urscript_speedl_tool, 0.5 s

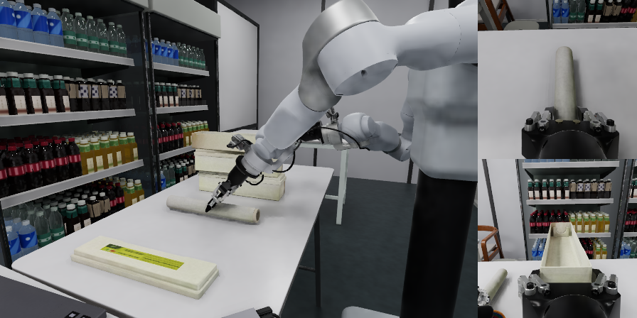R 104 156 984, -88 26 39, 40 0 92, 79. L -85 324 804, -58 77 26, 41 0 91, 42. Camera 353, 0 21 98, 100 1 0

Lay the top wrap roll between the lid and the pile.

speedl(in_tool([0.000, 0.000, 0.000, 0.00, 0.00, 0.00]), a=5) # right
rq_move(141) # right
speedl(in_tool([-0.005, 0.000, 0.006, 0.00, -0.01, 0.00]), a=5) # left
rq_move(88) # left
